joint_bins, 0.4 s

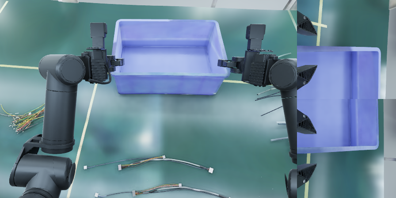R joints -50 -31 19 -76 -60 69 -24, 688 -303 197, 67 4 -74, 3 -100 -2, 62. L joints -45 4 -6 -84 47 80 43, 670 173 195, 67 1 -74, 4 -100 2, 63. Camera 164 -3 834, 47 3 -88, 5 -100 0

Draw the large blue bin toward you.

122 131 141 149 141 113 144 123 123 145 101 150 149 98 128 124
